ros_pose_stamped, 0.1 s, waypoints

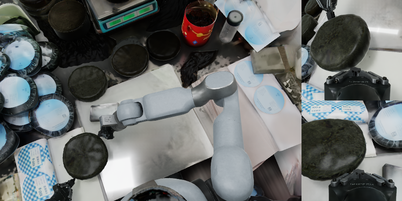R 393 111 79, 11 56 -82, 98 -17 1, 0. L 256 273 79, 46 -44 -77, -89 -21 -41, 0. Camera 78 -15 1277, 30 -13 -95, -40 -92 0
right_pose: {position: {x: 0.3930, y: 0.1114, z: 0.0787}, orientation: {x: -0.730, y: -0.615, z: -0.232, w: 0.187}}
right_gripper: {position: 0.0000}
left_pose: {position: {x: 0.2561, y: 0.2734, z: 0.0789}, orientation: {x: 0.700, y: -0.630, z: 0.337, w: 0.009}}
left_gripper: {position: 0.0000}

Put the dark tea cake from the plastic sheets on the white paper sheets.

right_pose: {position: {x: 0.3923, y: 0.1307, z: 0.0785}, orientation: {x: -0.728, y: -0.616, z: -0.234, w: 0.190}}
left_pose: {position: {x: 0.2544, y: 0.2860, z: 0.0763}, orientation: {x: 0.680, y: -0.650, z: 0.337, w: 0.019}}
